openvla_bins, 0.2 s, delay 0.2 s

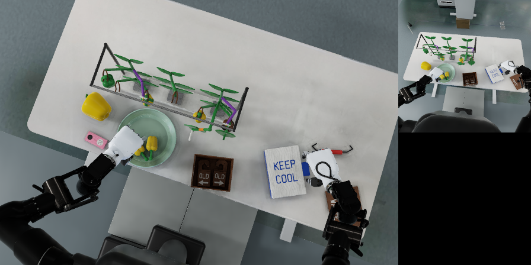R 353 120 1517, -40 18 90, -14 -98 13, 65, tips -27 104 191, -29 187 206, -38 125 157, -59 130 148, -79 136 140. L -205 56 1504, 14 23 96, 58 -81 11, 49, tips 9 108 197, 10 189 202, 23 127 151, 45 133 146, 66 138 140. Camera 1560, 0 -13 -99

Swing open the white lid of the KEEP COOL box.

128 128 126 128 129 128 93 128 128 128 128 128 128 128 128 128 128 128 128 128 128 128 128 128 128 128 128 128 151 128 128 128 128 128 128 128 128 128 128 128 128 128 128 128
